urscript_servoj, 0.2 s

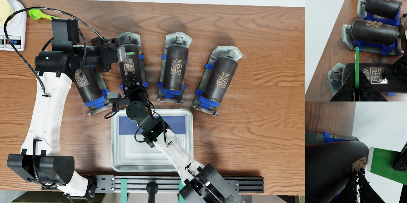R joints 47 115 60 36 23 -87, 426 88 140, 89 34 -30, 26 18 95, 0. L joints -3 121 108 -52 49 75, 481 105 206, 26 -77 -59, -96 -14 -24, 4. Camera 301 6 851, 4 0 -100, 3 -100 0
servoj([0.8202, 2.0067, 1.0439, 0.6288, 0.3951, -1.5121]) # right
rq_move(255) # right
servoj([-0.0527, 2.1069, 1.8887, -0.9113, 0.8612, 1.3166]) # left
rq_move(245) # left

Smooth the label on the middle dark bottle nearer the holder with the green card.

servoj([0.8175, 2.0120, 1.0463, 0.6073, 0.3813, -1.5155]) # right
servoj([-0.0332, 2.1479, 1.9625, -0.9420, 0.8237, 1.3474]) # left
rq_move(255) # left
